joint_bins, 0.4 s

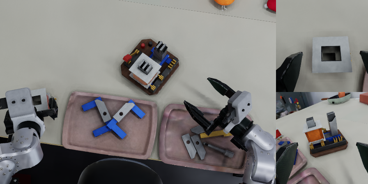R joints -16 -33 -14 -7 37 29 54, 307 -126 100, 58 81 -8, 78 -58 -25, 82. L joints 1 47 17 -44 -100 51 72, 238 250 61, 69 24 -69, 33 -94 0, 81. Camera 84 -18 916, 24 3 -97, 14 -99 0

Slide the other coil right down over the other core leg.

128 128 128 128 128 128 128 255 127 133 118 138 130 122 121 254
